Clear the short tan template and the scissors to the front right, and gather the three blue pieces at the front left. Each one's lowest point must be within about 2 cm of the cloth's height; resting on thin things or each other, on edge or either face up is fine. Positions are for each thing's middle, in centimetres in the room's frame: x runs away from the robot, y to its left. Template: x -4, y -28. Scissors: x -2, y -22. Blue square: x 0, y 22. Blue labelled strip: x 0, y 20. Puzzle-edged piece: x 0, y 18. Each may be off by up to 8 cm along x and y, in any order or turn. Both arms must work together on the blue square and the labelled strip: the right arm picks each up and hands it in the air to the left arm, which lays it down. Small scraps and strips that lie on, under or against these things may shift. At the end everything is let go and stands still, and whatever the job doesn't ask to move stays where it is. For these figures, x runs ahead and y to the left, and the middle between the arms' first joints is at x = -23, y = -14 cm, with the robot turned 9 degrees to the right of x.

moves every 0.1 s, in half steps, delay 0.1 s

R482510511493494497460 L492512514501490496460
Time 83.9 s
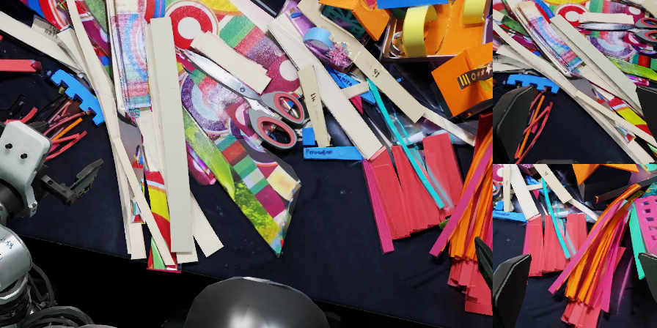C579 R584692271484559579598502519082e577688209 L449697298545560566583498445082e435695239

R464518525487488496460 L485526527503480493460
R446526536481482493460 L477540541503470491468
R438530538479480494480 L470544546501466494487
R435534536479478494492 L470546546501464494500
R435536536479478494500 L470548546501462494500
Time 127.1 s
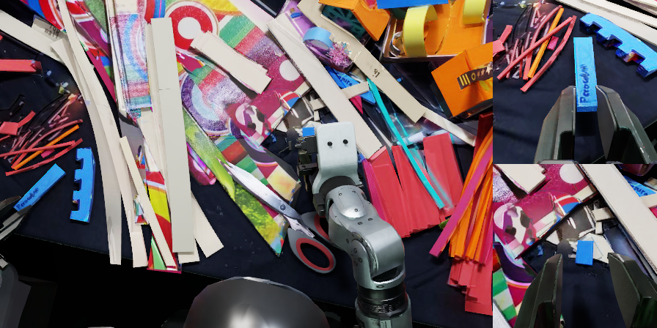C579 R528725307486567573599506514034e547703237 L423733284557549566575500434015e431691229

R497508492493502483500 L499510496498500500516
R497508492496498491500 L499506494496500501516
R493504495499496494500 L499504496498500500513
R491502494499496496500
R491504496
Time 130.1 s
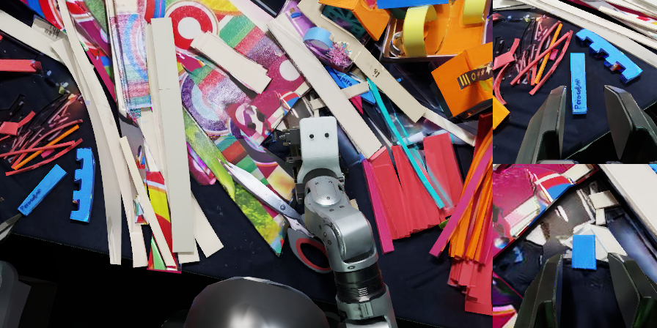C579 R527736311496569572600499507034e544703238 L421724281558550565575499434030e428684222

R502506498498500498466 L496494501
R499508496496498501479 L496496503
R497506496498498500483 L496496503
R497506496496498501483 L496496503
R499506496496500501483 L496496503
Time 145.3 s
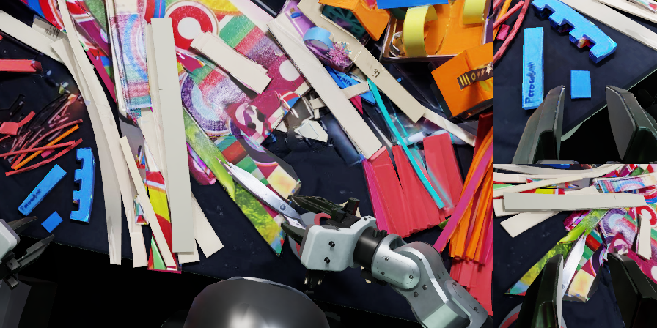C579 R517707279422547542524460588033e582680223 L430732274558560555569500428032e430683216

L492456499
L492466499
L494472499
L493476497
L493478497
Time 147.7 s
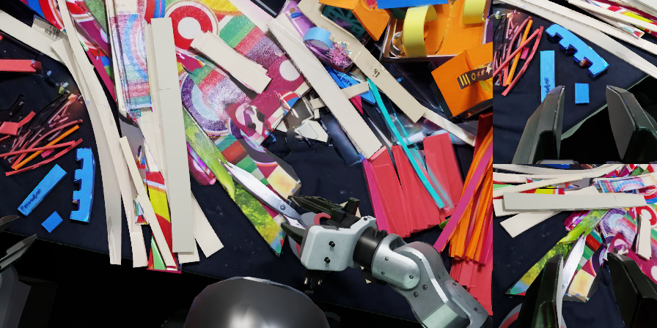C579 R517707279422547542524460588033e582680223 L428721273557560556570500428032e428675213

hold
hold
hold
hold
hold
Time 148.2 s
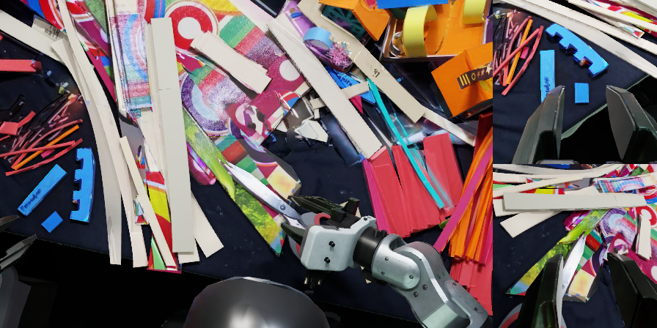C579 R517707279422547542524460588033e582680223 L428721273557560556570500429032e428675213

hold
hold
hold
hold
hold
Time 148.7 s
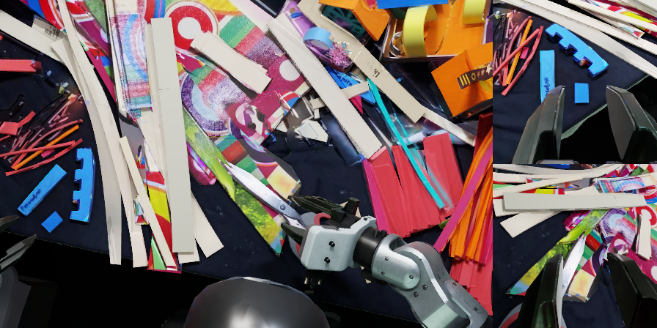C579 R517707279422547542524460588033e582680223 L428721273557560556570500429032e428675213

done
